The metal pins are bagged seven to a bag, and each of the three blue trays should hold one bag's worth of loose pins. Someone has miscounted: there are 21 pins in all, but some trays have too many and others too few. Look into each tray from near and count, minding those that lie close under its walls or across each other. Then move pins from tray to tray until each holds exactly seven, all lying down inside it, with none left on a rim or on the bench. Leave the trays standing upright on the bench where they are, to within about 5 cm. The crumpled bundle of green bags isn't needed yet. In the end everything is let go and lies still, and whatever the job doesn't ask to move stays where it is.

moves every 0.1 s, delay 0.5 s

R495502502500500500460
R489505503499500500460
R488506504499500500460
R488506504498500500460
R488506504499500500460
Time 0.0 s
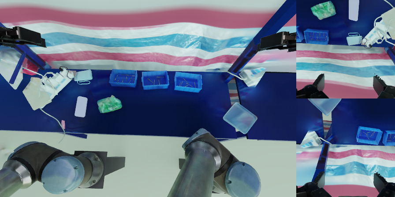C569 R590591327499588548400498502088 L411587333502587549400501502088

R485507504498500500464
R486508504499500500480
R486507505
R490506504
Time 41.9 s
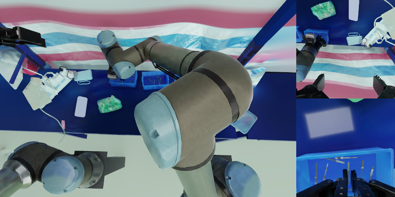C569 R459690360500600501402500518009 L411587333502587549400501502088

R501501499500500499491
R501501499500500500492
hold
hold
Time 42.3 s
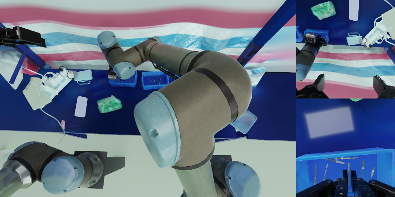C569 R459691360500600500402500518009 L411587333502587549400501502088

hold
hold
hold
hold
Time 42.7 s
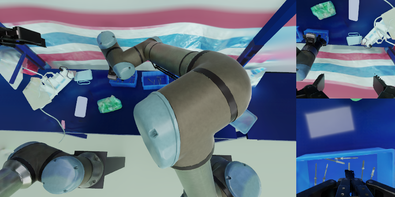C569 R459691360500600501402500518001 L411587333502587549400501502088

hold
R500499499
R500498499
R500494499
R500490499
R500485500
R500483501
R500483501
R499483501
R500483501
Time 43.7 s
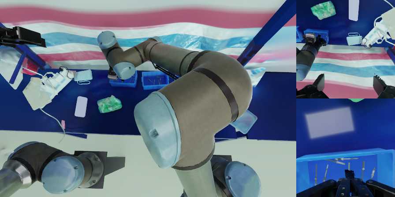C569 R459691359500600500402500518001 L411587333502587549400501502088

R500483501
R500483500
R500483501
R500483501
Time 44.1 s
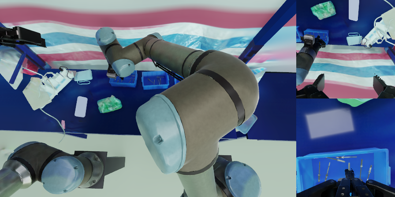C569 R459686359500600500402500518001 L411587333502587549400501502088

R499483501
R500488500
R500493500
R500497500
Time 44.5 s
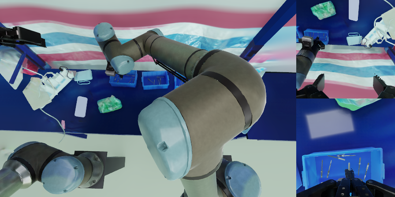C569 R459681359500600500402500518001 L411587333502587549400501502088

hold
hold
R512498503
R543498509501500500499
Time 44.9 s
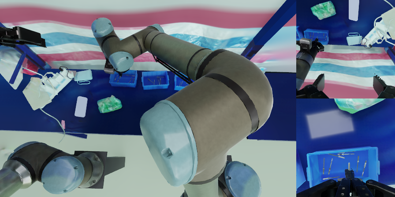C569 R459677360500600500402500518001 L411587333502587549400501502088

R583498513502501500499
R612499510503501500499
R617500500504501500499
R602502492504501500499
R569502490
R532502494
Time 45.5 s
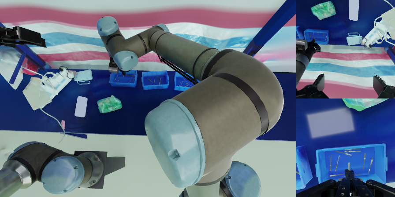C569 R468676361500600501402500518002 L411587333502587549400501502088

R508500498
hold
hold
hold
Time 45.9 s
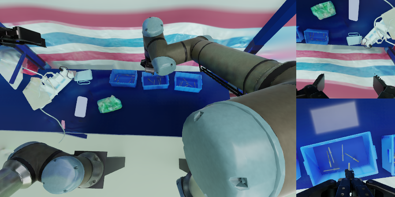C569 R507676360500600505402499520002 L411587333502587549400501502088

R499505498499496499499
R499510495498493499499
R499515494498490499499
R499516493498491500499
R499516494498491500499
R499516494498492500499
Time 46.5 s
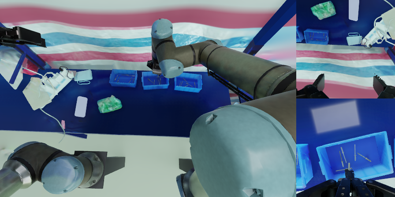C569 R512676359500600506402499520002 L411587333502587549400501502088

R499517495498492500499
R498517495498493500499
R499515496498494500499
R499513496499496500499
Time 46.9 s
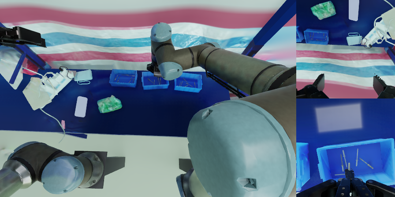C569 R511680358500600504400500509002 L411587333502587549400501502088

R500511497499497500499
R500510498
R500508499
R499506500
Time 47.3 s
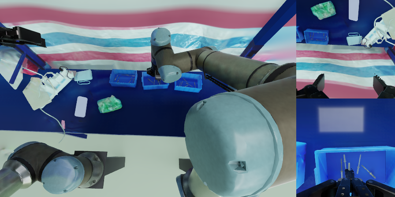C569 R511686356500600501400500500002 L411587333502587549400501502088

R500504499500499500514
R500502499500499500508
R500501499500499500507
R500500500500500500495
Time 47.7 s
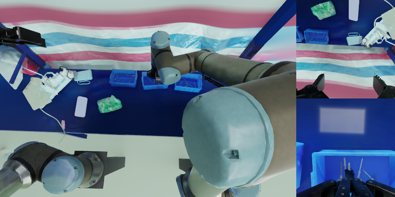C569 R511689355500600501400500496002 L411587333502587549400501502088

R500499500
R500497500
R500493500
R500490501
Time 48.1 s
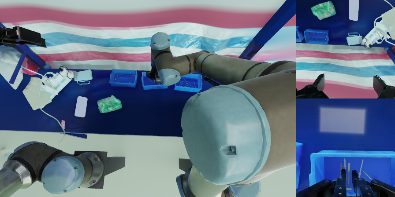C569 R511690355500600501400500495012 L411587333502587549400501502088

R499487501
R499485501
R500483501
R500483501
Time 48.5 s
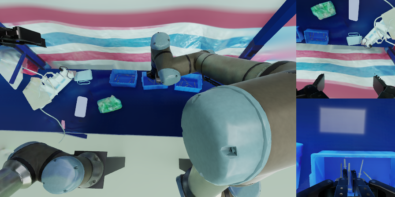C569 R511690355500600500400500495009 L411587333502587549400501502088

R500484501
R500484501
R500483501
R500483501
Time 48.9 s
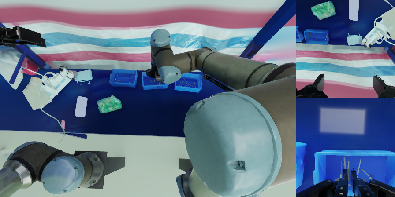C569 R511685355500600500400500495009 L411587333502587549400501502088

R500489501
R500495501
hold
hold
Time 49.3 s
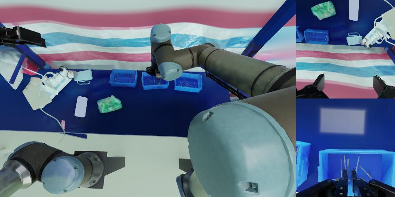C569 R511680355500600500400500495009 L411587333502587549400501502088

hold
hold
R489499506
R459497518502499499500
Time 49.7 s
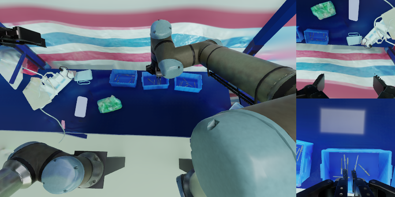C569 R511676355500600500400500495009 L411587333502587549400501502088

R418497529504498499500
R384499530506497499500
R370503521506497500500
R379506508505497500500
R415506499503498500500
R460504497
R490503498
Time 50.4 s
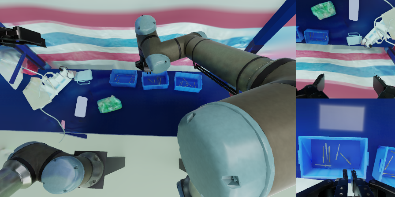C569 R498675361501600503400501494009 L411587333502587549400501502088

R500503499
R500503500
R500502500
hold
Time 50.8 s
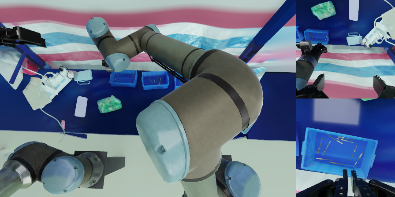C569 R455675367500599510400501491009 L411587333502587549400501502088

hold
hold
R500505497498506501500
R501510495497511501500
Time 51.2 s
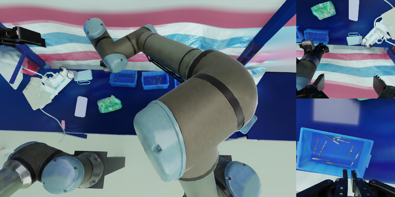C569 R453676366500599510400501491009 L411587333502587549400501502088

R501509495497510501500
R502509496498508500500
R502509496498508500500
R502511496497509500500
R501510496497508501500
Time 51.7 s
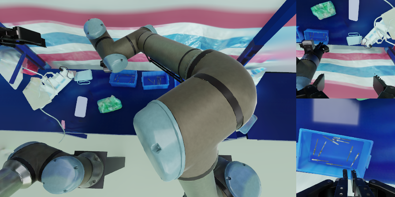C569 R453677366500600509400501494009 L411587333502587549400501502088

R501509497498507501500
R501508498499506500500
R502508498498505500500
R502507498498505500500
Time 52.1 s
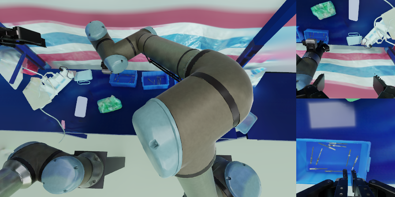C569 R453680364501600506400500506009 L411587333502587549400501502088

R500505498499504500500
R501506499499504500500
R501506499
R500505498499503500500
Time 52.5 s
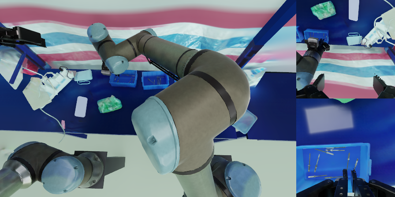C569 R453683363500600504401500514009 L411587333502587549400501502088

R501505499
R501504499499503500500
R501503499
R501503499
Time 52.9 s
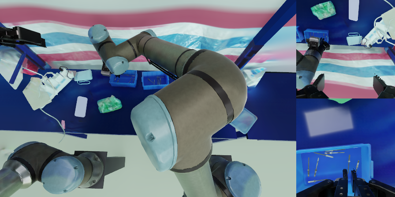C569 R453685362501600502402500519009 L411587333502587549400501502088

R501504500
R501504500500501500500
R501504500
R501503500500502500500
